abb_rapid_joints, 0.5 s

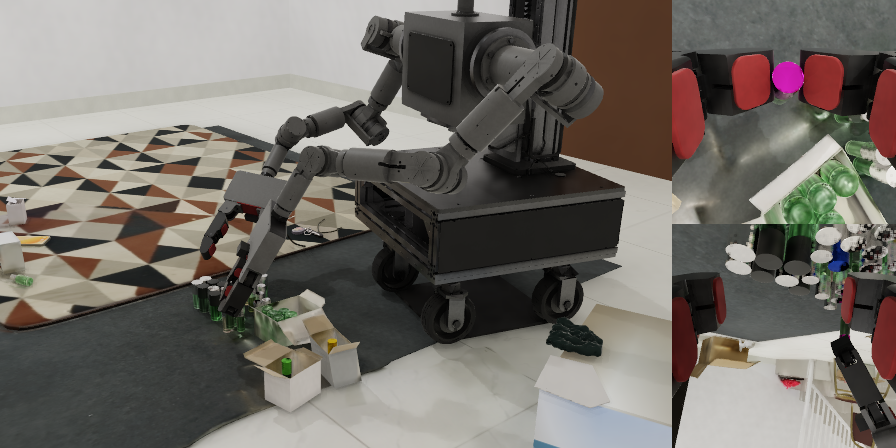R joints 109 -63 60 76 72 -36 -58, 566 -261 135, 56 60 -57, -77 63 -10, 106. L joints -125 -111 151 -48 -4 59 -48, 630 11 112, 44 -23 -87, -33 -94 8, 2. Camera 941 1679 947, -32 -88 -34, -94 34 0
T_ROB_R: MoveAbsJ [108.6,-63.3,60.0,75.7,71.9,-36.2,-58.0], vmax, fine, tool0;
T_ROB_R: g_MoveTo 106.0;
T_ROB_L: MoveAbsJ [-125.0,-110.6,150.6,-48.4,-3.9,58.9,-48.4], vmax, fine, tool0;
T_ROB_L: g_MoveTo 2.4;

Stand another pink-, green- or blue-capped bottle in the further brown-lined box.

T_ROB_R: MoveAbsJ [109.1,-63.0,60.2,75.3,72.2,-36.7,-57.9], vmax, fine, tool0;
T_ROB_L: MoveAbsJ [-122.7,-99.8,150.4,-68.6,-8.8,68.4,-42.2], vmax, fine, tool0;
T_ROB_L: g_MoveTo 0.0;
